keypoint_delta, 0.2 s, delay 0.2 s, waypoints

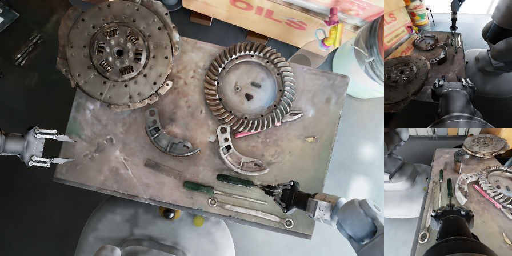R 210 975 -120, -59 79 16, 25 -1 97, 6. L -317 819 -6, 64 77 -10, -16 0 -99, 46. Camera 995, -1 100 6, 100 1 0

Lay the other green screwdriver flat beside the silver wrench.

R501506498497501487504501513 L500500500501500504499500495
